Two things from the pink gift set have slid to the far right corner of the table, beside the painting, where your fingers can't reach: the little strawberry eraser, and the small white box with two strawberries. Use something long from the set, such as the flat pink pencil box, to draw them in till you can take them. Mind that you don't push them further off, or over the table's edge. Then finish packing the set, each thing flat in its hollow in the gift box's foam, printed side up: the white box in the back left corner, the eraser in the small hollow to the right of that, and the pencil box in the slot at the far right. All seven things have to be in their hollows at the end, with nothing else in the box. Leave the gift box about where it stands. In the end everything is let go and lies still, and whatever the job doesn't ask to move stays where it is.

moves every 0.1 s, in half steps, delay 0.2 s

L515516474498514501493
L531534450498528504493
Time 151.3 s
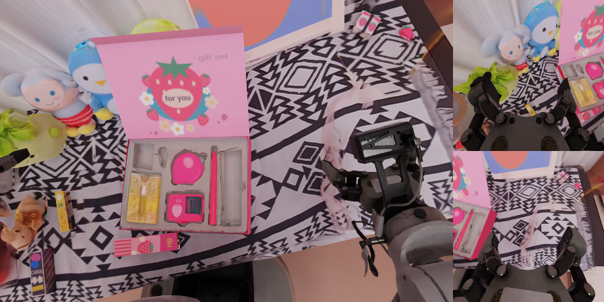C575 R541625275483559579597497522121e526610156 L371618285528557577595497468121e372605163

L539554425495538507484
L548564410492544506488
L550570404491546508482e457442442
L554570403492548506487e445438450
L556572396491552508481
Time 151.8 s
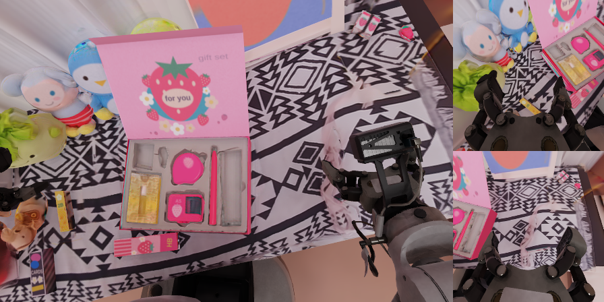C575 R541625275483559579597497522121e526610156 L381627269548560564580501440103e369599154

L556570398491550508487
L556572396491552508482e402420499
L559572393491554508487e415436517
L556570393491552508482
L557564400492550506487
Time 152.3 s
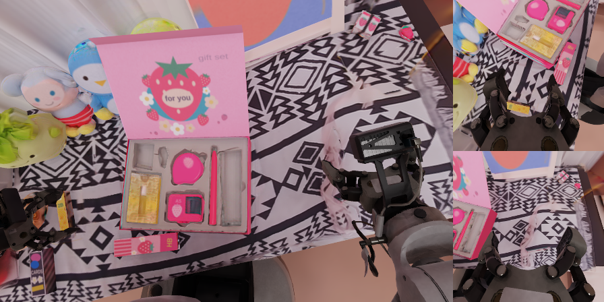C575 R541625275483559579597497522121e526610156 L395644245566566535545502411076e350582148

L546552417492540506486e439470549
L537540435495534504492e437470556
L519524458496520501495
L506510485497506500500
hold
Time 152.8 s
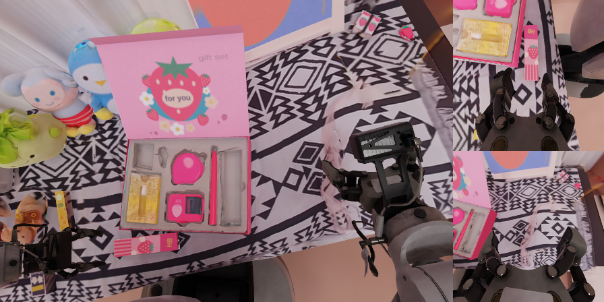C575 R541625275483559579597497522121e526610156 L406657224570571507511499401056e337574157

hold
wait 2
L508522501500498500500
L515546503500494500500
L520554502e493520529
L520554502500496500500e487516537
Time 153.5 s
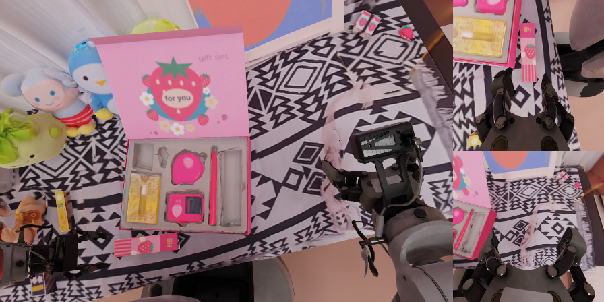C575 R541625275483559579597497522121e526610156 L407661224570571506511499401055e336576159

L510546497
L509538495
L506520500500500500460
L504506502500500500460e493500514
L501500502500500500460e492496512
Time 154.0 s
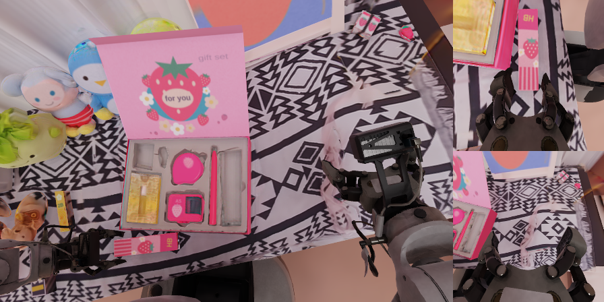C575 R541625275483559579597497522121e526610156 L410672224569572508513499401049e336580164

L499502498500502500460
L500500500500500500460
L500500500500500500460
hold
hold
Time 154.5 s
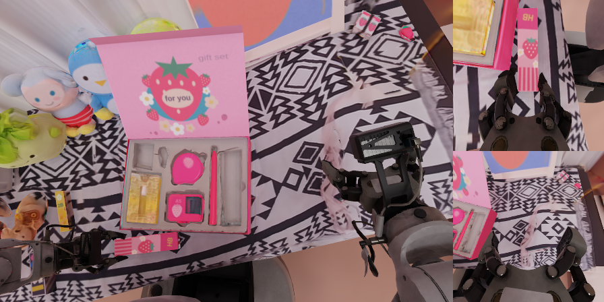C575 R541625275483559579597497522121e526610155 L410673224569571508513499401041e335579165

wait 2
R487502497500492500500 L500476500
R474504493500484500500 L500454500
R463508490497476500490 L500422500
R456510488497472500490 L500402500e456424510
R449510486499468498486 L511392509501504502490e452426527
R442512484499464498491 L518392516501508502490
R441512482497464500488 L544412544502514499490
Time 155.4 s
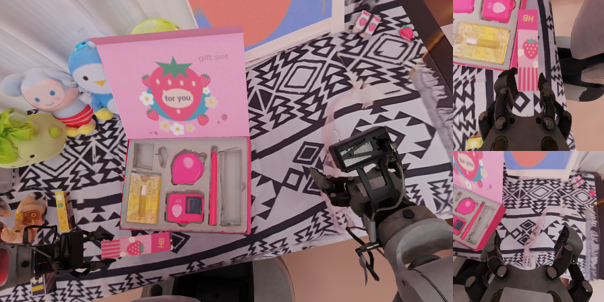C575 R532626273469559574591498540111e530609155 L411656225570571508514498401041e330571166

R441512482497464500492e561472498 L561438566501520502490e481534608
R441514482497462500488e572468502 L573460587503522500490e501570629
R439516478497460497491 L577474592504524499490
R439514480497462497487 L584478600504524499490
R439510483497462500491e564472530 L588474601506522498490e563580635
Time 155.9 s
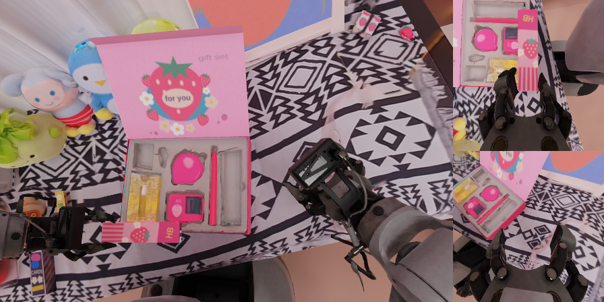C575 R517629268446560559573498568092e543604155 L423640238569572497500496400041e327574186

R440510485499462498488e572466536 L585476598504522499490e566548641
R445514481499462498492 L581480594503524500490
R450512484499466498490 L580480589502522499490
R455508490499472498494e550472547 L578482586502520499490
R465504493499476498493e552466543 L561484569503516500490e544454615
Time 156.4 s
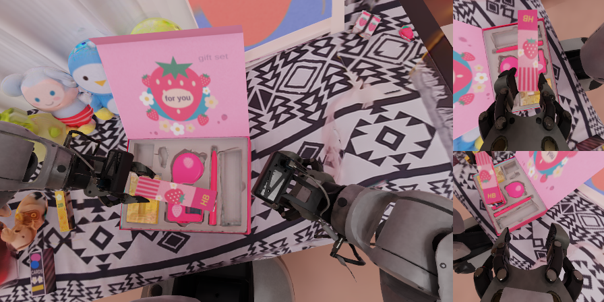C575 R502632264430561538547499588074e555599163 L443636260567572483479497402041e343591217

R475508489499480496500 L543488555503512500490
R486504496500490500500 L520496530501506502490
R494502500e513488510 L505500512
Re512488505
R503504497
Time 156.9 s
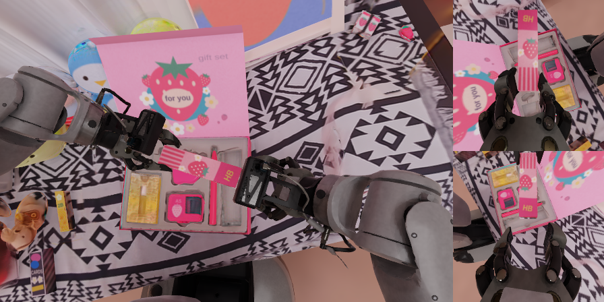C575 R494632262425561526533500595066e562595171 L455633273566572477469497405041e354585238

hold
hold
hold
hold
R483504504
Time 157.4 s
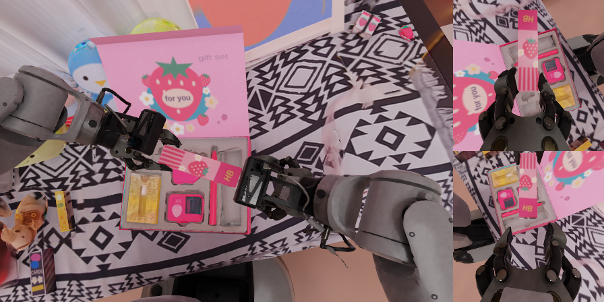C575 R494633262425561526532500595066e564594172 L455633274566572477469497405041e354585238

R466508510498500501500
R455508512e507500533
R453508513498500504500e510498536
R459510511
R462508511498498501500
R476502509498500501460
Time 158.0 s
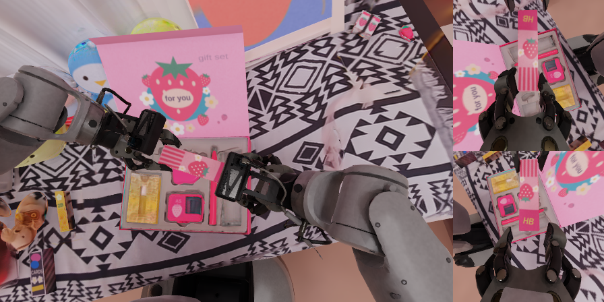C575 R486635264424560525533502594066e564595176 L455633273566572477469497405041e354585238

R491498505500500500460e506496510
R498498501500500500460e508492506
R500498500500500500460
R498498501501500502460
R498498501501500502460
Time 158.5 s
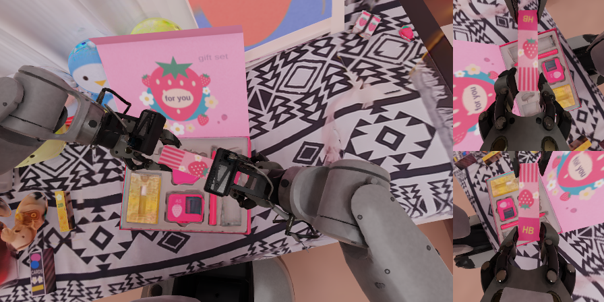C575 R482636265424560524532503595041e563596180 L455633273565572476469497405041e354585238

hold
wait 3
L500500500500500500526
L500500500500500500526
L500500500500500500522
L500500500500500500506
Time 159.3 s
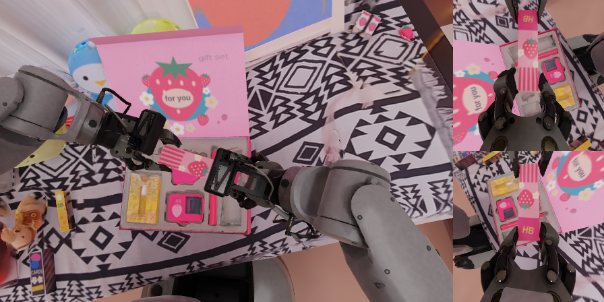C575 R482636265424560525532502595041e563596179 L455633273565572477469497405051e354585238

hold
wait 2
R524498498497502500490 L488482505
R547496494 L474464509
R581492503493512504490 L447450521503492500500
R600488507489522509490e551426473 L428444524503484500500
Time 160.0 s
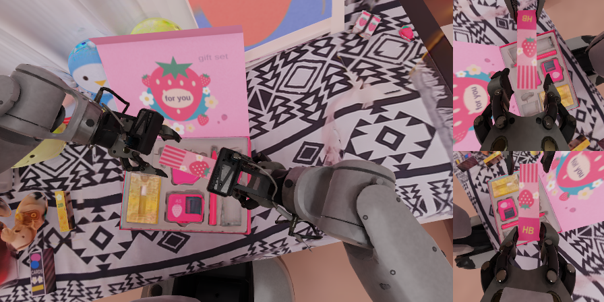C575 R484635265423559525533503594041e564594178 L454631274566571476469497405065e351583238

R595488532489544517490e534440463 L417468525504464499500e417452447
R582492548484560524490 L414496522505448496500e410458421
R569490554481568534490 L410516511503446497500
R567486561484574537490 L413516508500446497500
R567484564484576537490 L416514508502446496500
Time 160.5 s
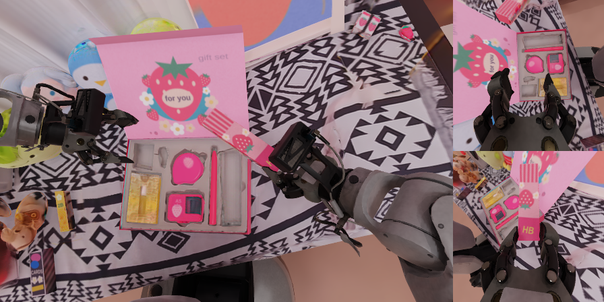C575 R505630273427549547562521576041e570585170 L436623280572569499499500400065e335572227

R564482564485574538490 L416516508503448497500
R561480564485570544490e435562479 L416516505500448497500
R561482561486568548490e427568491 L416516505500446497500
R563482562489566556490 L416516505500446497500
R562486558492562559490 L417518504502448496500
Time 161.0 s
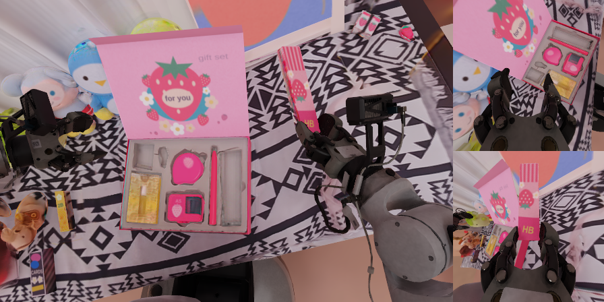C575 R522627290456538581581556518041e558595162 L416625285566565538548502412065e322559209

R565492555493556563490 L417518504502448496500
R563494554494552568490 L419518503499446496500
R566498554494552568490 L423516505499448496500
R565496553494552568490 L426516505499450496500
R562494552495552569490 L439514502500458497500
